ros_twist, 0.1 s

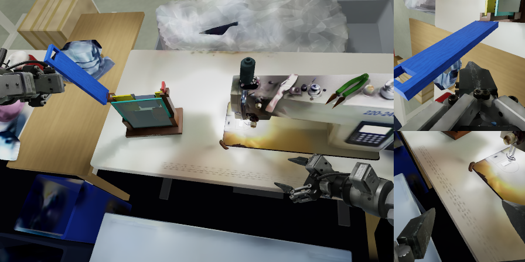R 384 -104 151, 40 68 -61, 86 -51 0, 78. L 536 470 368, 61 4 -79, -79 -5 -61, 0. Camera 154 -2 870, 44 18 -88, 8 -98 -16

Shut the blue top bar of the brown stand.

right_twist: {linear: {x: 0.000, y: 0.000, z: 0.000}, angular: {x: 0.00, y: 0.00, z: 0.00}}
right_gripper: {position: 0.078}
left_twist: {linear: {x: 0.009, y: 0.047, z: 0.004}, angular: {x: 0.00, y: 0.00, z: 0.03}}
left_gripper: {position: 0.000}
